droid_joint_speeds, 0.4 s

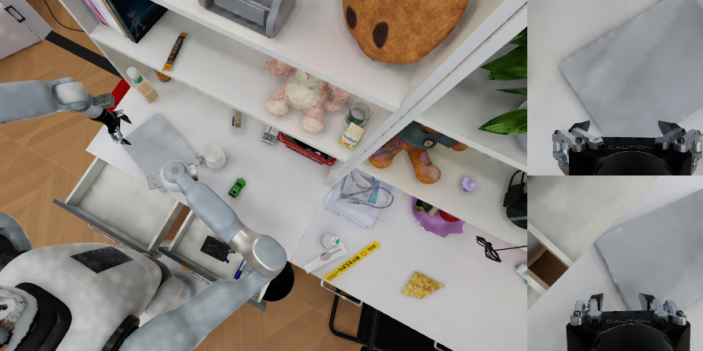R joints -7 68 -51 100 -18 -29 -69, 384 106 76, 6 32 -95, 71 65 27, 54. L joints 127 33 -48 -87 -71 23 36, 439 387 69, 5 -22 -97, -79 -61 10, 99. Camera 317 -306 1167, 21 11 -97, 49 -87 0

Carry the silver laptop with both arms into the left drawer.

[0.06, 0.14, -0.04, -0.13, -0.03, 0.03, -0.03, 0.49, 0.04, 0.01, -0.03, 0.08, -0.07, 0.02, 0.04, 0.00]
